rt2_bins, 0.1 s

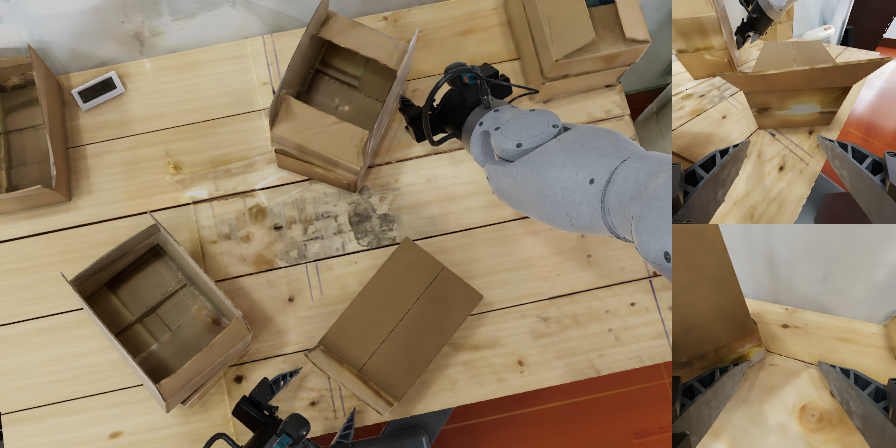R 564 -195 22, 72 22 -66, 29 -96 0, 78. L 189 27 31, 53 -58 -61, -74 -67 0, 78. Camera 147 19 1071, 23 -5 -97, -20 -98 0

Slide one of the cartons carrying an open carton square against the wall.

0 129 129 128 128 128 129 0 128 128 128 128 128 128 0
